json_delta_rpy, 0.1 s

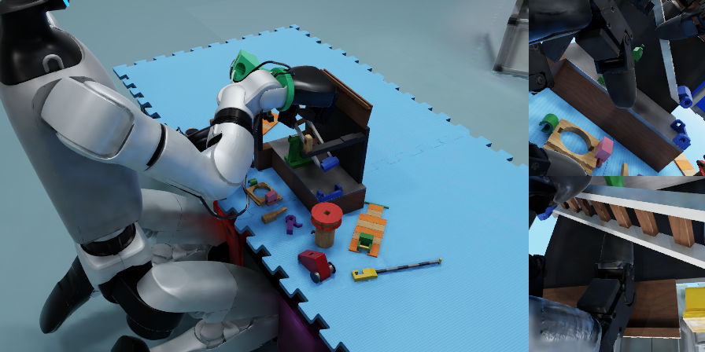R 386 -26 150, 16 12 -98, 96 19 18, 32, tips 5 66 126, 2 107 119, -42 46 51. L 259 -21 69, 29 -84 -46, -79 6 -62, 51, tips -8 -57 130, -9 -116 125, -46 -48 60. Camera -94 -681 655, 41 67 -62, 85 -53 0

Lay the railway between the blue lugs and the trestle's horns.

{"right": {"position": {"x": -0.5, "y": -2.1, "z": -2.9}, "rotation": {"roll": -0.6, "pitch": 1.2, "yaw": -1.0}, "grip": 0.00}, "left": {"grip": 0.59}}
